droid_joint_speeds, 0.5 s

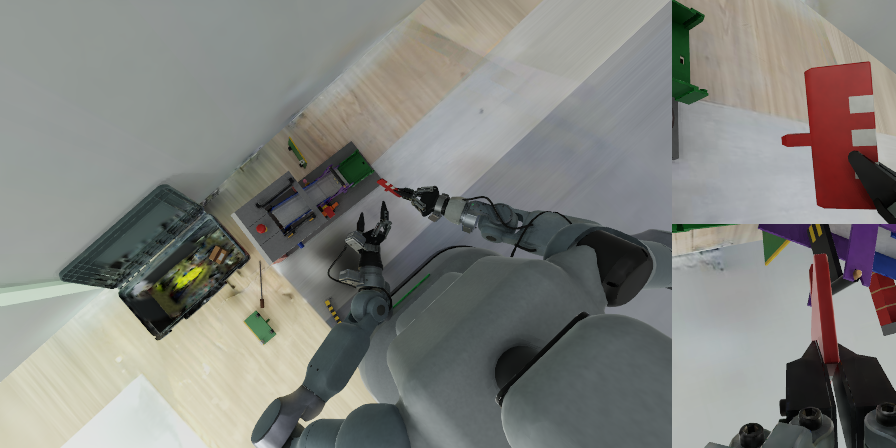R joints -112 52 19 113 -149 -11 -1, 290 -179 225, 83 38 -41, -32 93 20, 5. L joints 51 -48 54 -109 -83 -29 -13, 302 -88 245, 65 -68 -33, -18 -56 81, 101. Camera 294 68 1283, 4 -4 -100, -68 -74 0

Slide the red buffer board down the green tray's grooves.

[0.37, 0.15, -0.20, -0.06, -0.02, 0.41, -0.43, 1.00, 0.11, -0.20, -0.18, 0.10, 0.30, 0.01, -0.39, 0.00]
